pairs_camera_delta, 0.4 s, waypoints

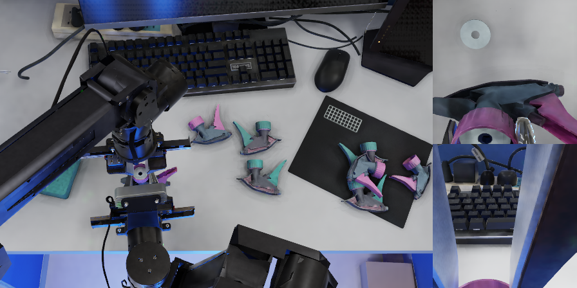R -130 56 820, -14 -89 44, 99 -10 11, 31. L -129 42 796, -7 44 89, 99 -9 13, 21. Camera 870, 7 -44 -90

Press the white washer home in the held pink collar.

R: position x=+0 y=+0 z=+0 grip=-13 | L: position x=-1 y=+3 z=+5 grip=-11
